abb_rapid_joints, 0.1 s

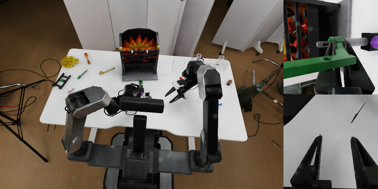R joints 12 140 -102 83 52 -126, 291 -141 99, -45 71 -55, 84 54 1, 40. L joints -50 115 -38 -52 22 65, 335 23 120, 83 -40 -40, -46 -6 -89, 10. Camera -163 -15 902, 50 3 -87, 8 -100 1
T_ROB_R: MoveAbsJ [12.1,139.6,-102.3,83.1,52.5,-125.9], vmax, fine, tool0;
T_ROB_R: g_MoveTo 40.2;
T_ROB_L: MoveAbsJ [-50.4,115.3,-37.8,-51.7,22.0,64.5], vmax, fine, tool0;
T_ROB_L: g_MoveTo 10.2;

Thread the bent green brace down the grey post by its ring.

T_ROB_R: g_MoveTo 40.9;
T_ROB_L: MoveAbsJ [-50.6,116.4,-36.7,-53.8,21.7,64.9], vmax, fine, tool0;
T_ROB_L: g_MoveTo 0.0;
